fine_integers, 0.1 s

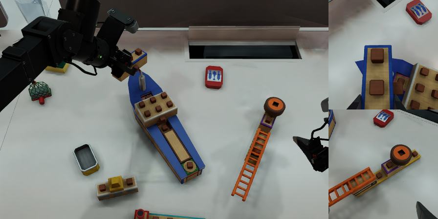R 323 -305 189, 65 40 -64, 53 -85 1, 87. L 504 103 187, 50 -41 -77, -62 -78 2, 31. Camera -3 -8 719, 57 2 -82, 3 -100 0
32253,-30529,18873,-25582,-7327,-11967,8724,50433,10264,18727,25934,-8973,9373,3098

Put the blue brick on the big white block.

32252,-30529,18878,-25607,-7324,-11965,8860,48368,7710,19164,24674,-10524,9551,0
